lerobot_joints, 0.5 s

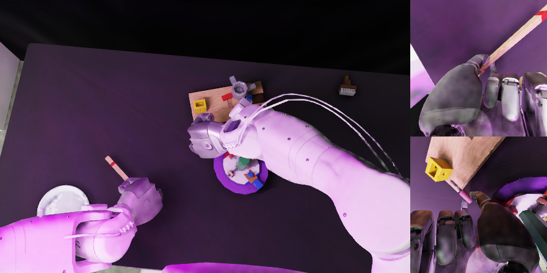R joints 101 -1 -51 65 -137 -32 12, 481 74 50, 49 13 -86, 25 -97 0, 13, tips -43 -85 195, -41 -106 196, -24 -78 97, -4 -79 90, 16 -86 80. L joints 107 -67 -60 128 -139 11 -28, 304 217 49, 26 31 -91, 79 -61 2, 9, tips -39 91 190, -40 108 191, -24 82 99, -5 83 92, 16 87 82. Camera 238 50 953, 26 3 -97, 11 -99 0
{"right_j1.pos": 101.1, "right_j2.pos": -1.2, "right_j3.pos": -50.8, "right_j4.pos": 64.7, "right_j5.pos": -137.2, "right_j6.pos": -31.9, "right_j7.pos": 11.5, "right_grip.pos": 14, "right_thumb_x.pos": -42.6, "right_thumb_y.pos": -84.6, "right_thumb_z.pos": 195.3, "right_index_x.pos": -40.9, "right_index_y.pos": -106.0, "right_index_z.pos": 196.1, "right_middle_x.pos": -24.5, "right_middle_y.pos": -78.1, "right_middle_z.pos": 96.7, "right_ring_x.pos": -3.5, "right_ring_y.pos": -79.3, "right_ring_z.pos": 90.3, "right_little_x.pos": 15.7, "right_little_y.pos": -86.0, "right_little_z.pos": 80.0, "left_j1.pos": 106.7, "left_j2.pos": -66.6, "left_j3.pos": -59.6, "left_j4.pos": 127.9, "left_j5.pos": -138.9, "left_j6.pos": 10.8, "left_j7.pos": -28.4, "left_grip.pos": 9, "left_thumb_x.pos": -39.2, "left_thumb_y.pos": 90.8, "left_thumb_z.pos": 189.9, "left_index_x.pos": -39.8, "left_index_y.pos": 108.3, "left_index_z.pos": 190.8, "left_middle_x.pos": -24.3, "left_middle_y.pos": 81.6, "left_middle_z.pos": 99.0, "left_ring_x.pos": -4.6, "left_ring_y.pos": 82.7, "left_ring_z.pos": 92.3, "left_little_x.pos": 15.7, "left_little_y.pos": 87.2, "left_little_z.pos": 81.8}

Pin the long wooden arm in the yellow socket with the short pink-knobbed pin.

{"right_j1.pos": 101.1, "right_j2.pos": -1.2, "right_j3.pos": -50.8, "right_j4.pos": 64.7, "right_j5.pos": -137.2, "right_j6.pos": -31.9, "right_j7.pos": 11.5, "right_grip.pos": 0, "right_thumb_x.pos": -42.6, "right_thumb_y.pos": -84.5, "right_thumb_z.pos": 195.3, "right_index_x.pos": -40.9, "right_index_y.pos": -106.0, "right_index_z.pos": 196.1, "right_middle_x.pos": -24.5, "right_middle_y.pos": -78.1, "right_middle_z.pos": 96.7, "right_ring_x.pos": -3.5, "right_ring_y.pos": -79.3, "right_ring_z.pos": 90.3, "right_little_x.pos": 15.6, "right_little_y.pos": -86.0, "right_little_z.pos": 80.0, "left_j1.pos": 106.4, "left_j2.pos": -68.5, "left_j3.pos": -38.3, "left_j4.pos": 129.4, "left_j5.pos": -118.0, "left_j6.pos": 5.4, "left_j7.pos": -16.5, "left_grip.pos": 0, "left_thumb_x.pos": -39.2, "left_thumb_y.pos": 90.7, "left_thumb_z.pos": 189.9, "left_index_x.pos": -39.8, "left_index_y.pos": 108.3, "left_index_z.pos": 190.8, "left_middle_x.pos": -24.4, "left_middle_y.pos": 81.7, "left_middle_z.pos": 98.9, "left_ring_x.pos": -4.7, "left_ring_y.pos": 82.8, "left_ring_z.pos": 92.3, "left_little_x.pos": 15.7, "left_little_y.pos": 87.2, "left_little_z.pos": 81.8}
